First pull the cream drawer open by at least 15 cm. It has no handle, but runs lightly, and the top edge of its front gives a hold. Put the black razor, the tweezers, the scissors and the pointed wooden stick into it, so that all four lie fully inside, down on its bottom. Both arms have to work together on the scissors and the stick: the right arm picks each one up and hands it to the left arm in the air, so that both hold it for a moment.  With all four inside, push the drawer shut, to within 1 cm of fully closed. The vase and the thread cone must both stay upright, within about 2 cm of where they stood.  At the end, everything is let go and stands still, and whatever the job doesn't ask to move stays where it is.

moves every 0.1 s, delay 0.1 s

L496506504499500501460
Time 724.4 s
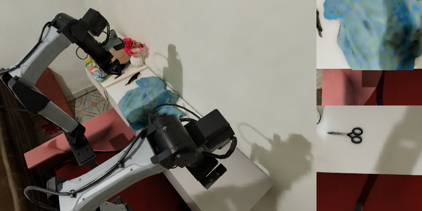C549 R534624315536589527562499421098 L455623418536588530562502422098

L492512508498500502460
L486523516496500504460
L482530522496502505460
L478539529494503507460
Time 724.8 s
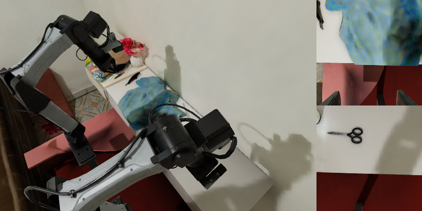C549 R534624315536589527562499421098 L451628420531591528564501423038

L476544531493504508473
L475547533493505508489
L474547532493506508500
L473547532494506508500
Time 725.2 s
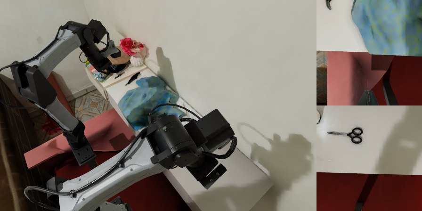C549 R534624315536589527562499421098 L442644431521596519565500424000

L472547533494506508500
L470548533493505509500
L468548534493504510500
L467549534493504510500
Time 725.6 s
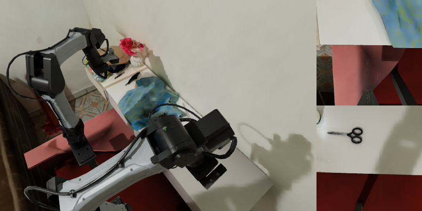C549 R534624315536589527562499421098 L433661441513599508564498423000

L467549535494504510500
L466547535494504511500
L467544537495504511500
L470534538498503509500
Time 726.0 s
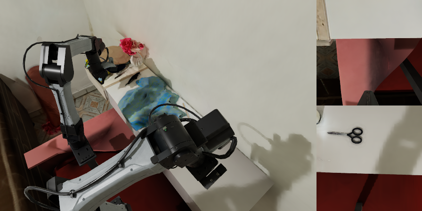C549 R534624315536589527562499421098 L422679449503600495563495422000

L473528536499503508500
L479519530500502506500
L483514526501502505500
L489505520503502503500
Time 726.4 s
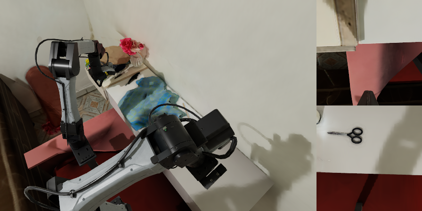C549 R534624315536589527562499421098 L415691457495599489562494422000

L493499516504501502500
L495496513504501501500
L496496513504501500500
L497496512504500500500
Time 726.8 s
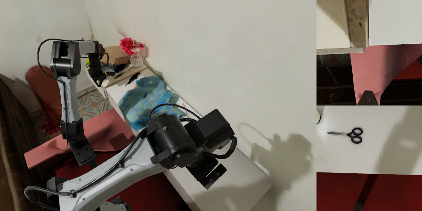C549 R534624315536589527562499421098 L413692458493599488561495421000

L497496512504500500500
L497498509
L498499505
L499500502
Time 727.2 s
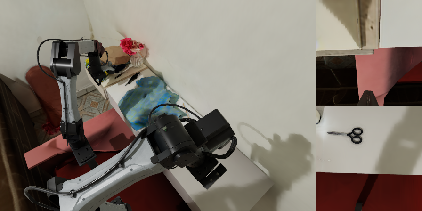C549 R534624315536589527562499421098 L413691461493599492561498421000

hold
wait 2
L496512504
L492523507
L494527504
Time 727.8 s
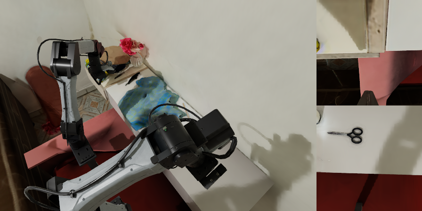C549 R534624315536589527562499421098 L412693463493600494561499421000

L499525498497500500500
L506520497497501500500
L510519497497501500500
L512519498497501500500
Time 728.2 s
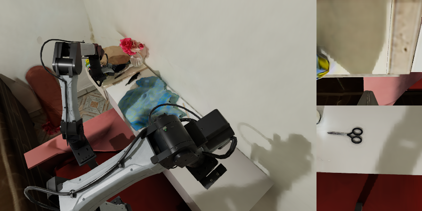C549 R534624315536589527562499421098 L411700466493600494562500421000

L513517500
L513517495
L511517492
L510523485
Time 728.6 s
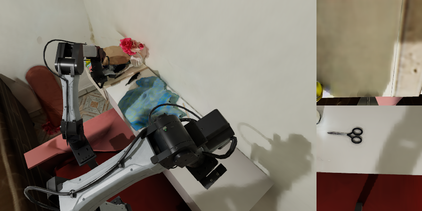C549 R534624315536589527562499421098 L411704467492599494561500421000

L509530479497500499500
L506530477495500499500
L504529475493500499500
L499529471492500499500
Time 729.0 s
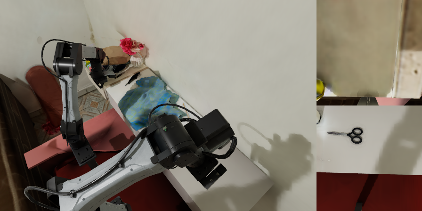C549 R534624315536589527562499421098 L411704467492600499561504421000

L494529468491500499500
L489529462490500500500
L482529457488500500500
L473529450487499500500
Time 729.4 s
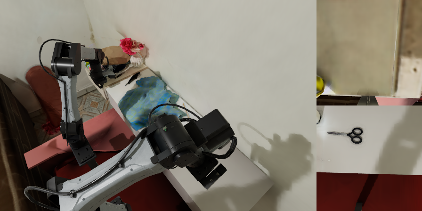C549 R534624315536589527562499421098 L411704466493600504560507421000

L468529445486500500500
L465529442486500501500
L463529440486501501500
L460528438487501501500
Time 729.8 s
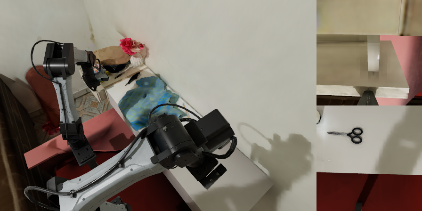C549 R534624315536589527562499421098 L401704459494600504562507422000

L458528436487502500500
L455528433486502500500
L454528432486502500500
L457528433487503500500
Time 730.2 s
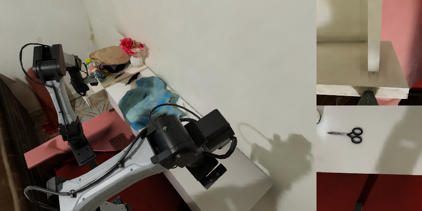C549 R534624315536589527562499421098 L387704448494600503563506423000

L460528435487503500500
L472527444487504500500
L482527452488504499500
L492527459488504499500
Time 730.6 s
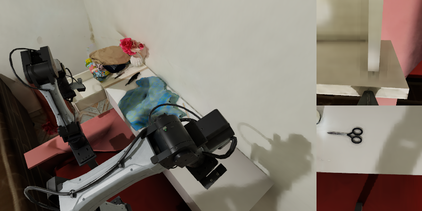C549 R534624315536589527562499421098 L372704437493600502563506423000

L498528463489503497500
L505523471489502497500
L510518477489501497500
L515510485490500496500
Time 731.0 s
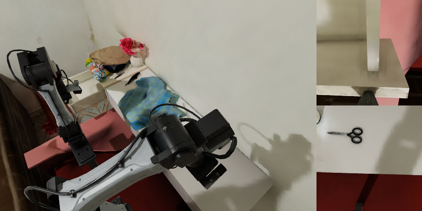C549 R534624315536589527562499421098 L368704434491600501561506421000

L517501492490500496500
L517488495492500497500
L517474499495500498500
L511476505
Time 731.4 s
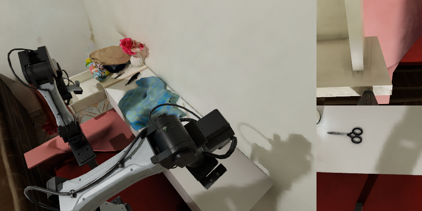C549 R534624315536589527562499421098 L371703431494599491561497421000

L506483507503499501500
L506488503503499501500
L506490502
L506490501
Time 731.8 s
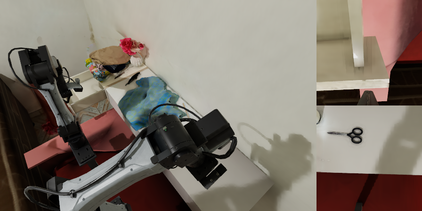C549 R534624315536589527562499421098 L371700432495599491561496421000

L506490502
L505491501
L504496499
L503499499
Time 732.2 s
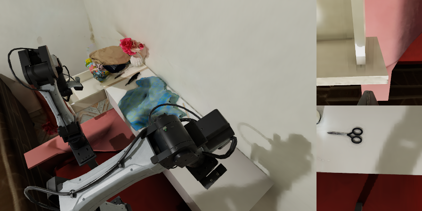C549 R534624315536589527562499421098 L372697433493600493561498421000

L502501498
L502501498
L501501498
L501501498
L501501498
L501501498
L501501498
L501502498
L501502498
L501501499
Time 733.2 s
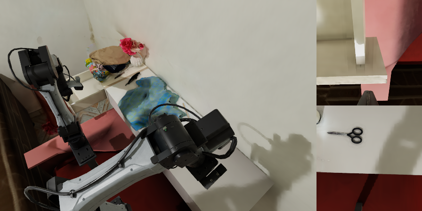C549 R534624315536589527562499421098 L372697433493600493561499421000

hold
hold
L512498509504499497527
L523496517508499495527
L539492530514497492517
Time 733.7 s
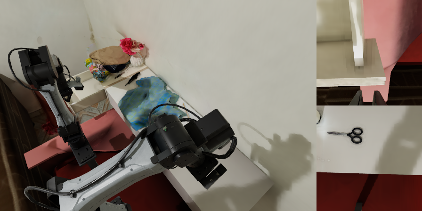C549 R534624315536589527562499421098 L374697434495600494561498421019

L548490539518495489500
L554488544520494486500
L557488543520493485500
L558488542519492484500
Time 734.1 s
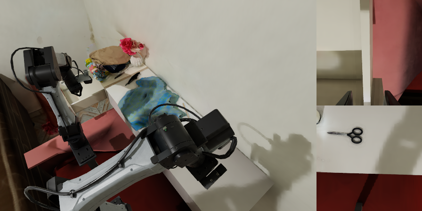C549 R534624315536589527562499421098 L388694446503599513562509422027

L558488541518492483500
L557488541518492483500
L557488540518492483500
L556488538517492483500
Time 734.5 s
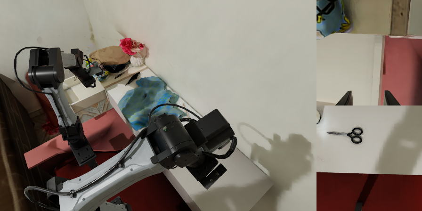C549 R534624315536589527562499421098 L406690462514592537566519428027

L555488537516492483500
L545492530512492485500
L536498523507493488500
L519508511501494492500
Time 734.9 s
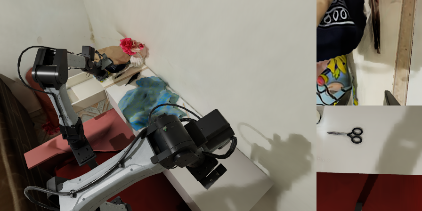C549 R534624315536589527562499421098 L424683475525578558572525436027

L508512505498496495500
L501512502497497498500
L500511502498498499500
L500511502
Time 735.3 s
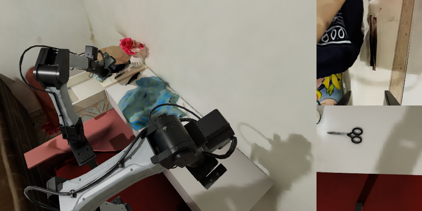C549 R534624315536589527562499421098 L427683477526576560575522438027

L500511502
L500510501
L500506501
L500502501
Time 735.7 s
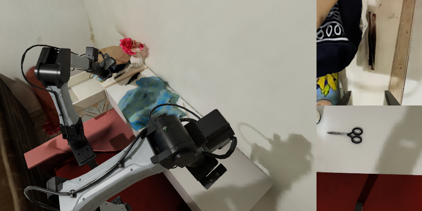C549 R534624315536589527562499421098 L427686477526576559576521439027

hold
hold
L502505504
L505509508499499500500
L508517514
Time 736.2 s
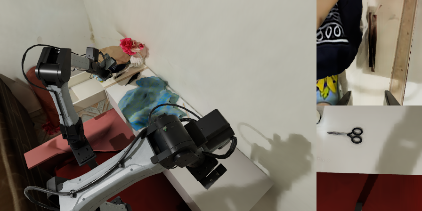C549 R534624315536589527562499421098 L427687477527577559576521439027

L511517522500498499500
L511513528501497499500
L511509528502497499500
L507505523503497499500
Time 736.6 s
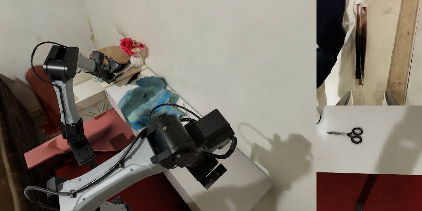C549 R534624315536589527562499421098 L431697481527579555577517438027

L503503517503498499500
L501503513503498500500
L500507510
L499507507
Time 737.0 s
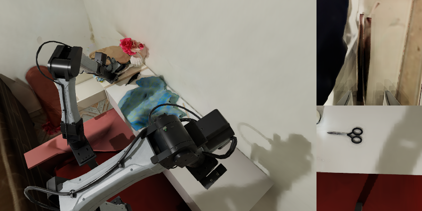C549 R534624315536589527562499421098 L433699485527577558578518440027

L499507504
L498507502
L498507502
L498507502
L498507502
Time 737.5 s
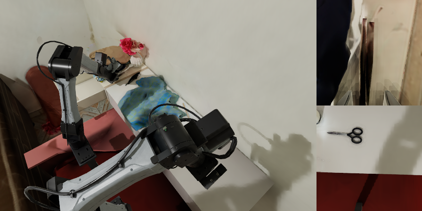C549 R534624315536589527562499421098 L433699486527576559578518440027

L498507501
L499507499
L498507499
L498507498
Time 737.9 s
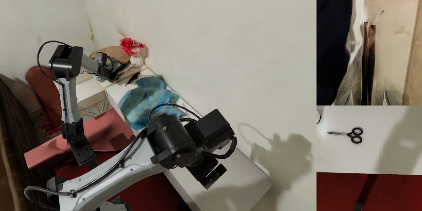C549 R534624315536589527562499421098 L433699487527576559578519441027

L498507498
L498507497
L498507497
L498506497498500501473
L498506497498500501473
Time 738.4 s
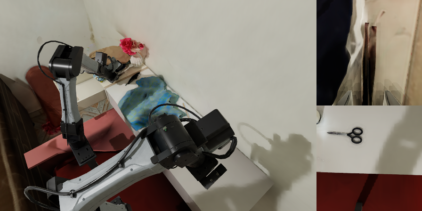C549 R534624315536589527562499421098 L433699487527576559578519440018

L497505498498500501493
L497505497
L497505497
L497504498
L495497493
L495489489
L493478480
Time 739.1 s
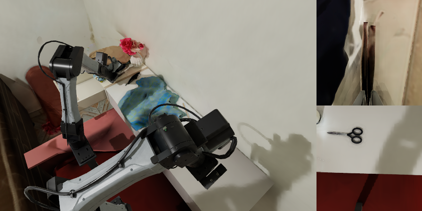C549 R534624315536589527562499421098 L433699487527576559578518440006

L491468472499501500496
L490465462500506497496
L490464459501510493496
L491465454501515489496
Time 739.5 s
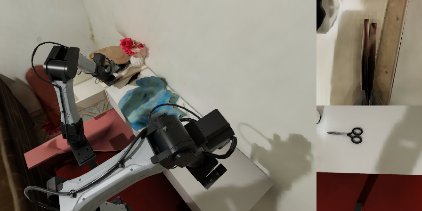C549 R534624315536589527562499421098 L430699474526583549577513438006

L495466451502519486496
L493467456504519486496
L490468464505518487496
L479469475508515489496
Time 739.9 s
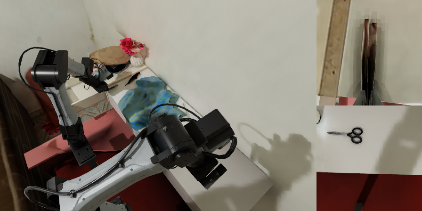C549 R534624315536589527562499421098 L424697455539585536570498429006

L471470483511513491496
L461471491513510493496
L456471496514509495496
L455471507516508496496
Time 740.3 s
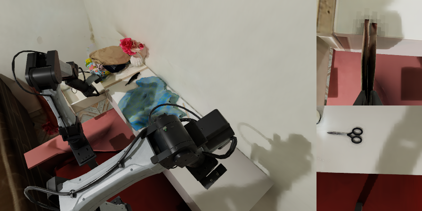C549 R534624315536589527562499421098 L412697444547584528566488426006

L455472518518508498496
L458476526516507499496
L459479531515506499496
L459480544515505499496
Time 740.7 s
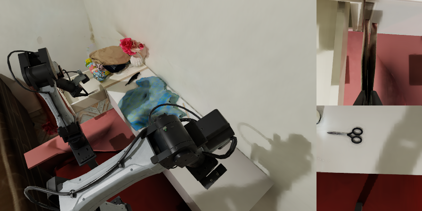C549 R534624315536589527562499421098 L397695445550582529564488424006

L459481552514504499496
L460481559514503500496
L460481561513502500496
L464483557512501500496
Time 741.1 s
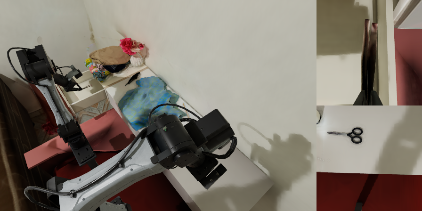C549 R534624315536589527562499421098 L384697459551581530562490422006

L468485552511501499496
L477492542511501499496
L483498538511500499496
L492507530510500499496
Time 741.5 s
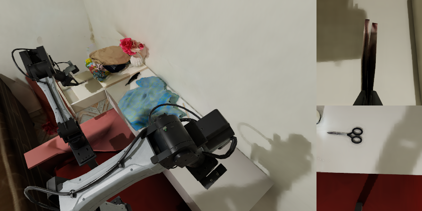C549 R534624315536589527562499421098 L375701471551581530561491421006

L498513528510500499496
L506522526510500498496
L510529525509499498496
L515524520507500497496
